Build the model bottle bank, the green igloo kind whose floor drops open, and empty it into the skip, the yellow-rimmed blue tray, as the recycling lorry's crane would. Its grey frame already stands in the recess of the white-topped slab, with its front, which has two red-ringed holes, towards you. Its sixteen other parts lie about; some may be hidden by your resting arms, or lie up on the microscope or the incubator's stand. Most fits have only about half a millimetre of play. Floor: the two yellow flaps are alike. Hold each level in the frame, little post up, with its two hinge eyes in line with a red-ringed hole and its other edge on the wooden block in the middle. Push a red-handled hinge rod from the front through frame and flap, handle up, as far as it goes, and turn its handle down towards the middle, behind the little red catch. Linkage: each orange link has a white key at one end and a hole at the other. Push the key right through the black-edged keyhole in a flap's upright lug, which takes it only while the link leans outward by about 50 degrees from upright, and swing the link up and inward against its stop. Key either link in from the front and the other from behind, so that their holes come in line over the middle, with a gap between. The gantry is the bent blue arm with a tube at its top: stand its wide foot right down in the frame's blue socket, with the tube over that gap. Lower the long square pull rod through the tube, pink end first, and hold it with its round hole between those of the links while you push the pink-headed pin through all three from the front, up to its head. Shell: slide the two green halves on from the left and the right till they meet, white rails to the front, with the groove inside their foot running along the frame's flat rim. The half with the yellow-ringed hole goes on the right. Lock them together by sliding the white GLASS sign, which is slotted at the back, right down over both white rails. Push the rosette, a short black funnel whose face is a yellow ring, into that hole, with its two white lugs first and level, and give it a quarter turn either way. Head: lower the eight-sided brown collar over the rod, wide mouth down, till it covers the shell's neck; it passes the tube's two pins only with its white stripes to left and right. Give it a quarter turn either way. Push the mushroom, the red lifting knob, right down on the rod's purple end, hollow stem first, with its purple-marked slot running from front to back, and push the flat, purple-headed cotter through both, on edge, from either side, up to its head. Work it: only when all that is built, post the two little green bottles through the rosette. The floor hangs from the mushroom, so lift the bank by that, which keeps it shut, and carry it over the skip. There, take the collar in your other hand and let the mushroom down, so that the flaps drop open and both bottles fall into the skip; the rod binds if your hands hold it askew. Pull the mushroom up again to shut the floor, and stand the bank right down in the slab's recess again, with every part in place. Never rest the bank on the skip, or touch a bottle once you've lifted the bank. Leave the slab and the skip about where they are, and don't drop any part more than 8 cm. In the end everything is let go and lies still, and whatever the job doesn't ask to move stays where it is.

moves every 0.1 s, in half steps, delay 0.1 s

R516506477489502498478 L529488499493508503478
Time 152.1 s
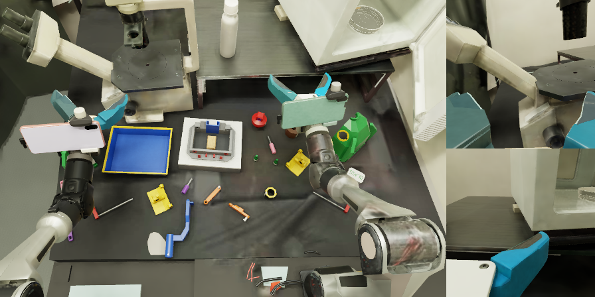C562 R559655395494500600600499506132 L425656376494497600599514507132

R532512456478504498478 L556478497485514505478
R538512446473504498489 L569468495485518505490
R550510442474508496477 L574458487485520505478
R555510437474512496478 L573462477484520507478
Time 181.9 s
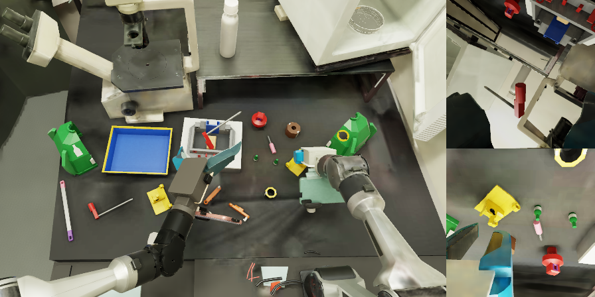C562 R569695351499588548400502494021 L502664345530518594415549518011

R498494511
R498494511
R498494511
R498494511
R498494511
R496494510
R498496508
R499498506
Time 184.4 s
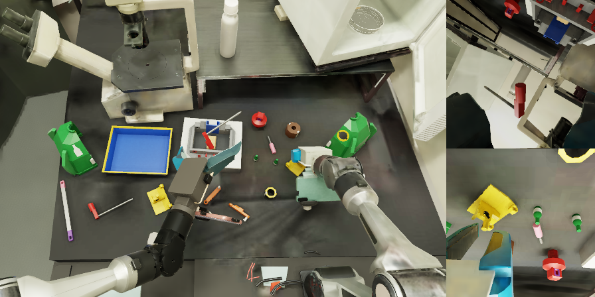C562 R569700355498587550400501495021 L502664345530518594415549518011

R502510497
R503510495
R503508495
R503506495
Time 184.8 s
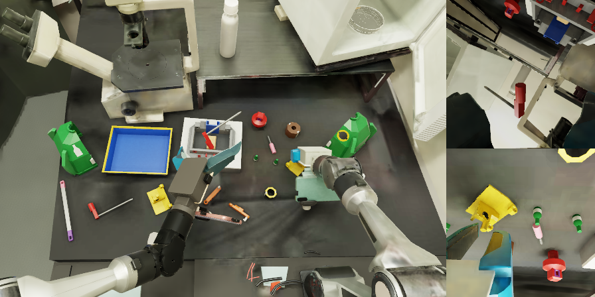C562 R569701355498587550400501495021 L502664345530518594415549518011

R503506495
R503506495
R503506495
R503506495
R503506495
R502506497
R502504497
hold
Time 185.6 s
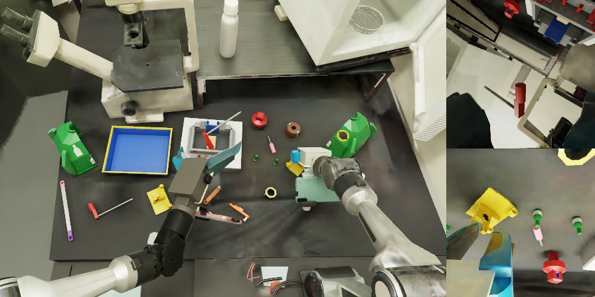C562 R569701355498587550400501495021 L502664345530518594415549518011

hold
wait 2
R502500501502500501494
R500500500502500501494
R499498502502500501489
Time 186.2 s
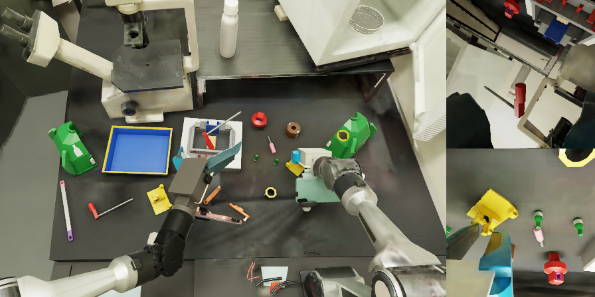C562 R570702355499587549400501496017 L502664345530518594415549518011

R497498501502500501491
R497496501502500501493
R497496501502500501495
R497496501500500500495
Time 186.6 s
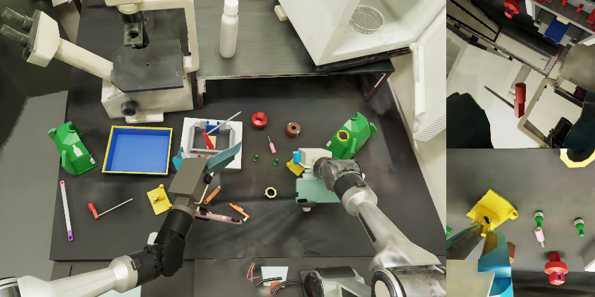C562 R570702355499587550400501496006 L502664345530518594415549518011

R497496501500500500495
R497496501500498500495
R497496501500498500504
R497496501
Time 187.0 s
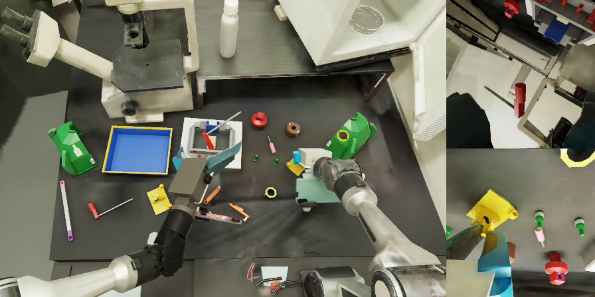C562 R570702355499587550400501496006 L502664345530518594415549518011

R496496500
R496496500
R497496501
R497496501
R496496500
R496496500
R496496500
R496496500
R496498500
R497498501
R497498501
R497496501 L500498500506502513490
R497496501 L499496502512506526490
R497498501 L502492501521512546490
R497496501 L502490501529516560490
R497498501 L502490497535520573490
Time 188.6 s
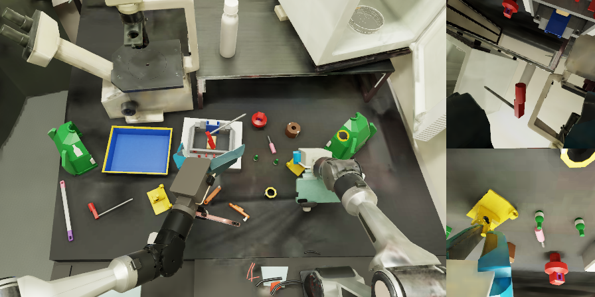C562 R570702355499587550400501496006 L503663345532515593410535525011

R497498501 L502486492540522581490
R497496501 L507482485543522583490
R497496501 L509480482545524584490
R497498501 L509480477545522584490
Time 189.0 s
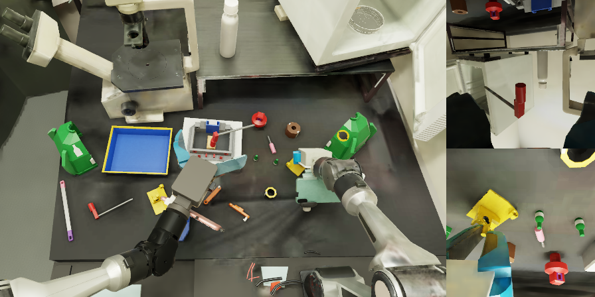C562 R570702355499587550400501496006 L504660344538509592409487539011

R497498501 L510480473547522583490
R497496501 L507480469550520583490
R497498501 L507482466550520583490
R497494501 L505480465551518581490
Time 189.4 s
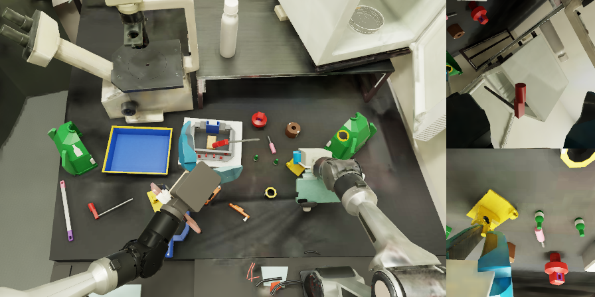C562 R570702355499587550400501496006 L506655340547503588432438539011

R497490501 L503482464552516579490
R497480501 L500484465555514578490
R497470501 L496486465558514578490
R487448464503492495500 L493490465558512578490
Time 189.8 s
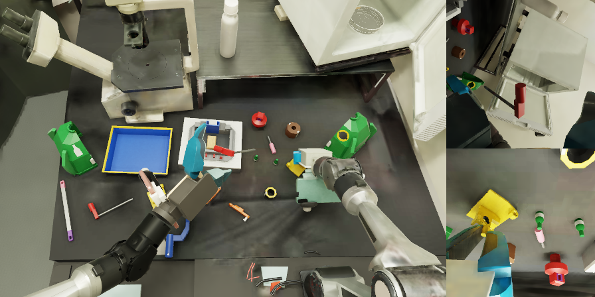C562 R570701354499587549400501496006 L507650334556499583470407519011

R476430424506484487500 L491492464559510576490
R466410414510476480500 L490498466559506576490
R469402417511472474500 L487502468559504576490
R456398464512472477500 L483510473559502576490
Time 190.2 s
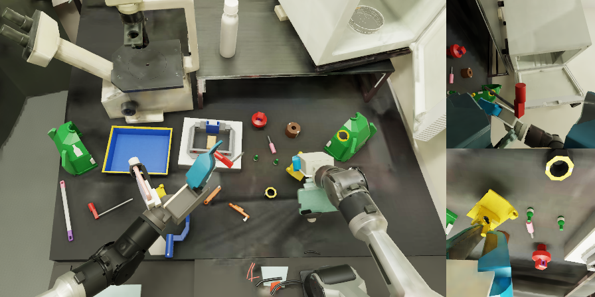C562 R565689345499585553401508486006 L507647329563495578512402485011

R443392509513472482500 L480516479559502576490
R419400544512474491500 L478526482559502576490
R403414558508474495500 L479532485558500578490
R391442562501474498500 L477546488557500580490
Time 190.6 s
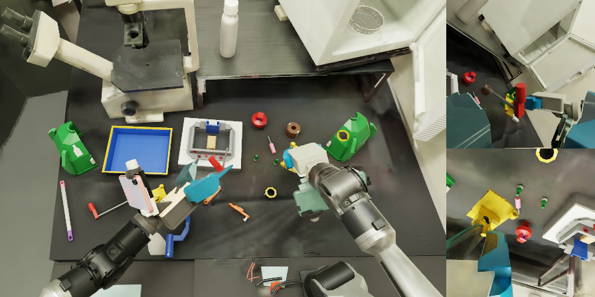C562 R554672346497581558406518471006 L505647325567496574548426453011

R385460561498474499500 L475556494556500581490
R377478556496474500500 L472576499552500584490
R368492550492474502500 L474590500549502584490
R366506542491474504500 L471614501542506584490
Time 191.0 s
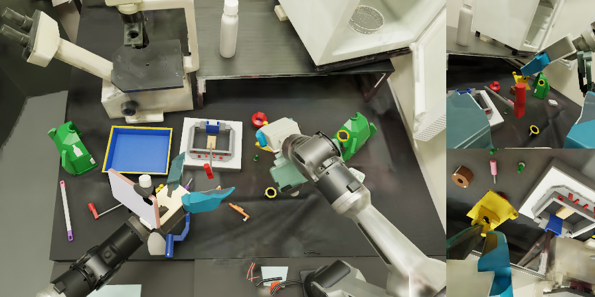C562 R535666357489582557411518458006 L501655324569502573570472434011

R363516536490472505500 L470632503535510585490
R362528526487472506500 L474634496523512573490
R361534520487472506500 L477624491514514561490
R360544510484472507500 L481596488505512541490
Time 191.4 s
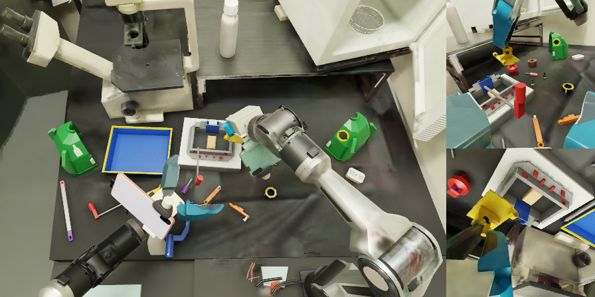C562 R514670363480585549418512445006 L497675324569519570568517429011

R361550501483472508500 L486574489502510527490
R406548496487480506500 L492560490501506514490
R450542493492488505500 L494556494499502506490
R480522495498494503500 L494538499
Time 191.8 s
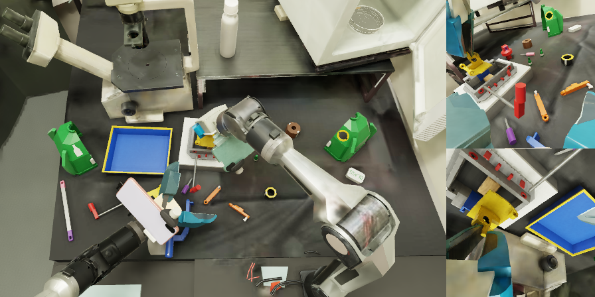C562 R495680364472588538425504434006 L496686322569528566560529425011

R490506501 L490520501
R493498503 L489510503
R496498502 L490510501
R496498502 L490510501
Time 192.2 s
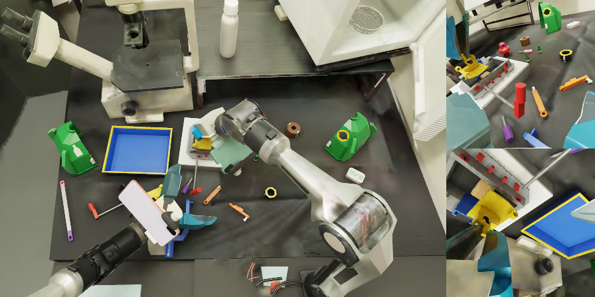C562 R494682363471588537426503433006 L496688322570528566559529425011

R496498502 L491512499
R496498502 L491512499
R496498502 L491512499
R496498502 L491512499
R496498502 L490512501
R496498502 L493510500
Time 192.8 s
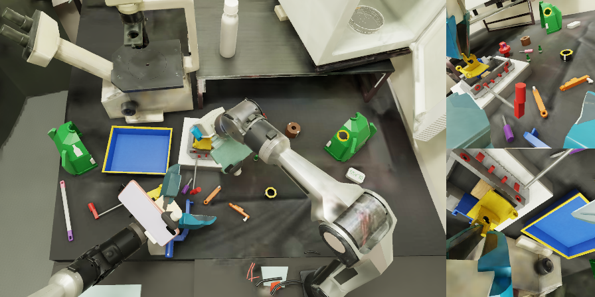C562 R494681363471588537426503433006 L495688323570528566560529425011

R496498502 L493510500
L494510499
L494508499
L496508500
L496508500
L494506499
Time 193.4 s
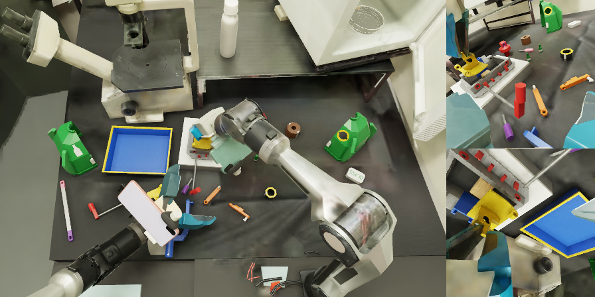C562 R493681363470588537426503432006 L495689323569528566560529425011

L493506500
L494506499
L497506498
L497506498
L496506500
L496506500
L496506500
R501506503 L494506501
R500510504 L494506506496498502490
R501516506502500501500 L494506506
R501522506 L494504510
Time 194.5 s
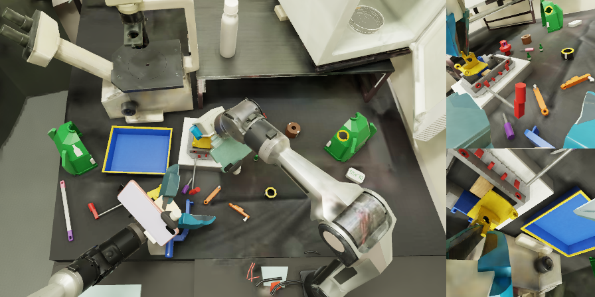C562 R493682364469587538426503433006 L495689323569529566560529425011

R502518501 L494500513498500503490
R502510501 L493498515
R502506501 L495502511
R502506504 L495504509
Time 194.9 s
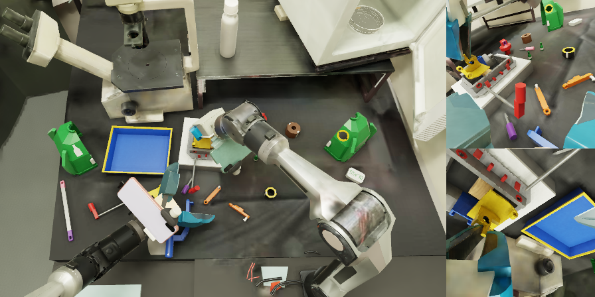C562 R493684365469587538426503433006 L494689324569530566559529425011

R501506506 L496504507
R500504507 L494504506
R499500506 L496502507
R500496504 L496502507
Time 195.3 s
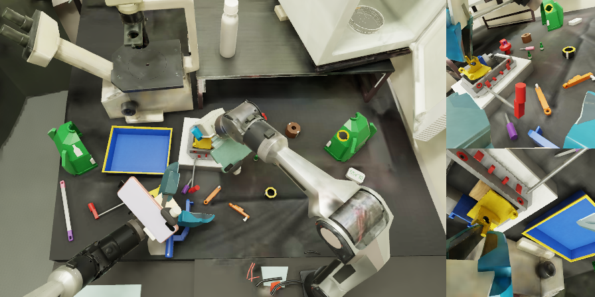C562 R494685366470588537426503432006 L494689324569530566559529425011

R499498502 L496502507
R499502502 L495504504
R499504502 L495504504
R500508500 L495504504
R501512498 L494504506
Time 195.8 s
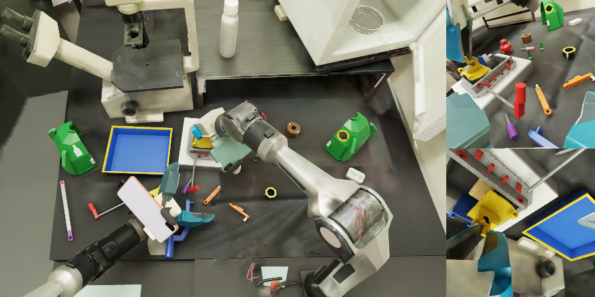C562 R493685366469587538426503433006 L494689324569530566559529425011

R501514498 L495504504
R501514498 L497502505
R501514498 L497502505
R502512497 L497502505
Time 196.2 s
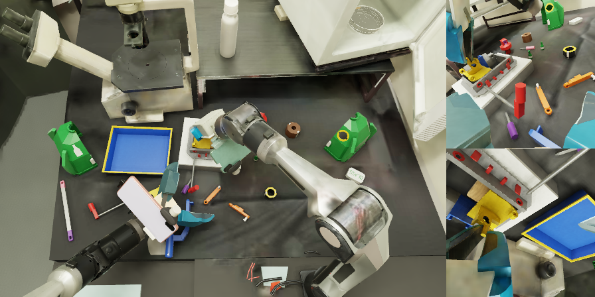C562 R493687366469587538426503433006 L494689324569530566559529425011

R502510497 L498502503
R502506497 L498502503
R502504497 L498502503
R502504497 L497502505
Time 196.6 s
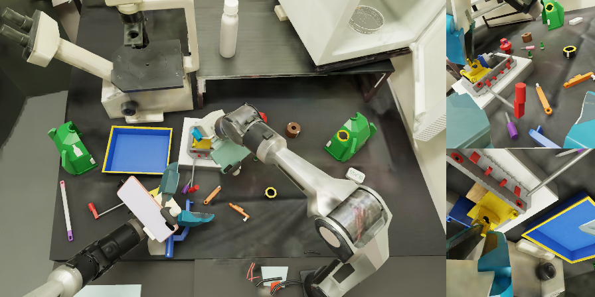C562 R493687366469587538426503433006 L494689324569530566559529425011

R502504497 L497502505
R502504497 L498502503
R502504497 L498500503
R502504497 L497500505
R502504497 L497502505
L498502503
L498500503
L497500505
L497502505
R498506499 L496500510
R498510499 L498500515
R498514499 L498500518
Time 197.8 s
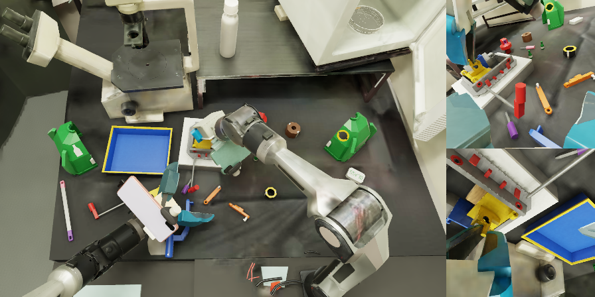C562 R493688366469587538426503433006 L494689325569531566559529425011

R498516499 L500500519
R498512499 L501498514
R498508499 L501496510
L500494504
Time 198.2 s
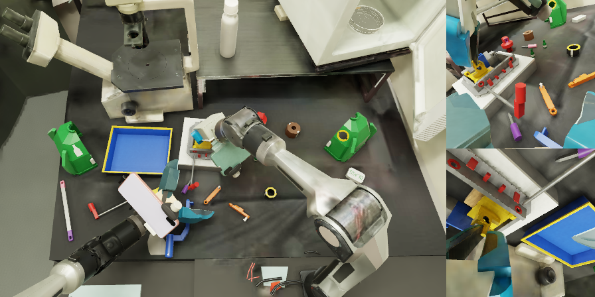C562 R493690366469587538426503432006 L494690327568531566559529425011

L500496504
L500496504
L501494503
L501494503
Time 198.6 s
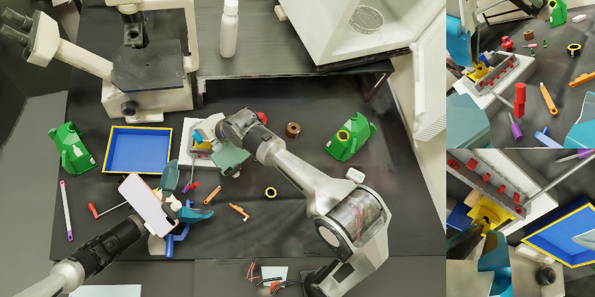C562 R494690366469587538426503432006 L494690327568532566559529425011

L501494503
L501494503
L501494503
L501494503
L501494503
L502494504
L501494506502498501490
L500496507
L499500506
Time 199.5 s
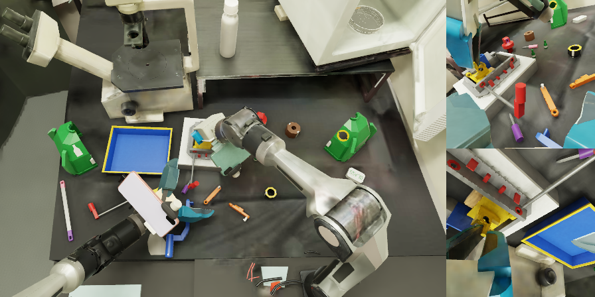C562 R494690366469587538426503433006 L494690327568531566560529425011

hold
hold
L500504500
hold
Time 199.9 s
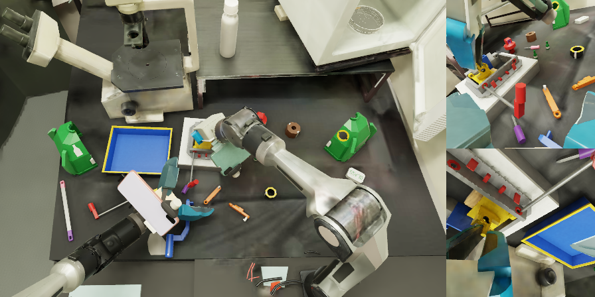C562 R494690366469587538426503433006 L494689328568531567560529426011

L500504500
hold
hold
hold
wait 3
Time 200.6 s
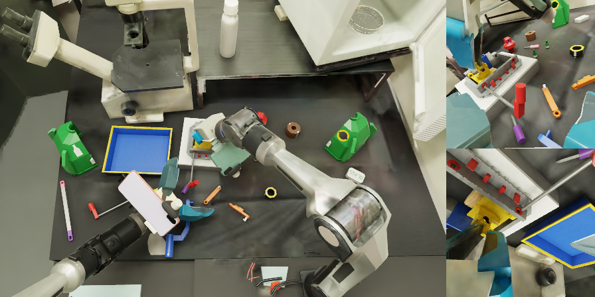C562 R494690366469587538426503433006 L494689328567531567560529426011

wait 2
L499500502
hold
L500500504
L499500509
L500500512
L500502512
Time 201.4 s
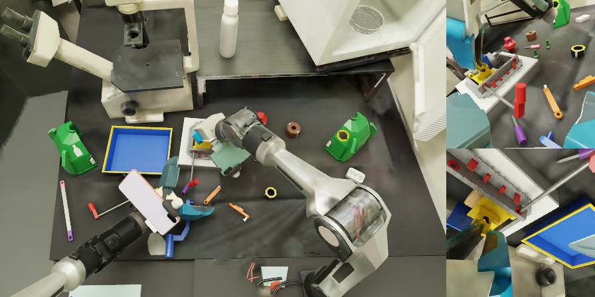C562 R494690366469587538426503433006 L494689329567531567560530426011

L499502506
hold
hold
hold
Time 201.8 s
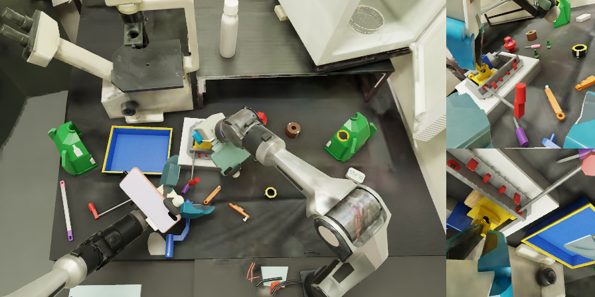C562 R494690366469587538426503433006 L494689330567532567560530426011

L500500504
L501500510500498500490
L501500510
L499500506
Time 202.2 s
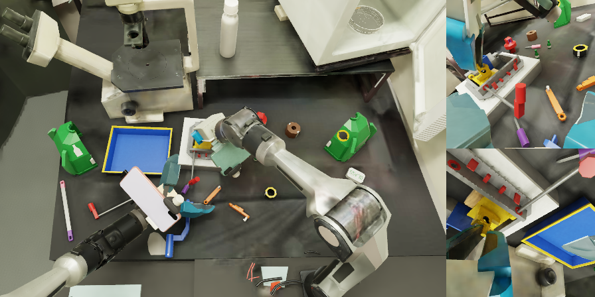C562 R494690366469587538426503433006 L494689330567531567560530426011

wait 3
L498500508
L497500512499502502490
L496500518
L497500520
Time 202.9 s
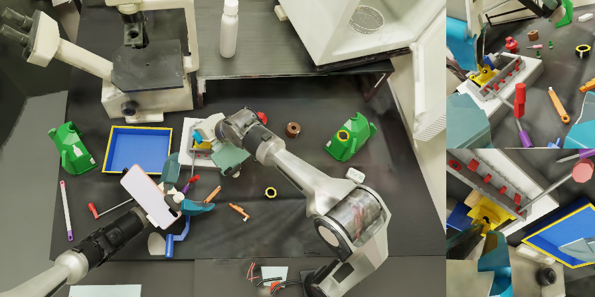C562 R494690366469587538426503433006 L494689332567532567560530426011

L498502527
L500500535
L501500540
L502500543
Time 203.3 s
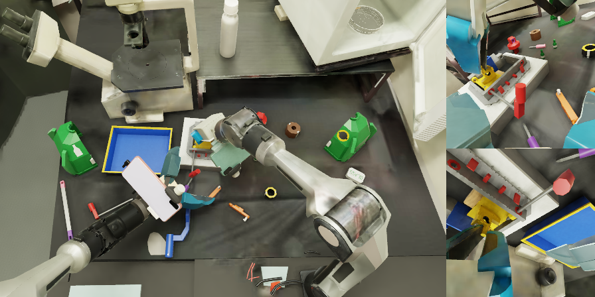C562 R493690366469587538426503433006 L494689337568532566559531425011

L500500542
L500500538
L500500526
L502500520
